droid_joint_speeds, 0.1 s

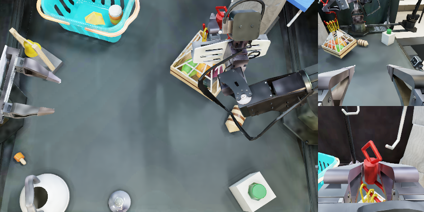R joints 15 -6 28 -75 91 116, 123 -148 280, 97 12 -23, 11 -99 -3, 18. L joints -10 -60 62 11 19 -12, -34 206 252, -12 -93 -34, -99 13 0, 57. Camera -242 -14 848, 29 0 -96, 0 -100 0

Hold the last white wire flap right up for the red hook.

[-0.02, -0.02, 0.01, -0.01, -0.02, -0.02, 1.00, 0.00, 0.02, 0.00, 0.01, 0.00, -0.02, 0.04]
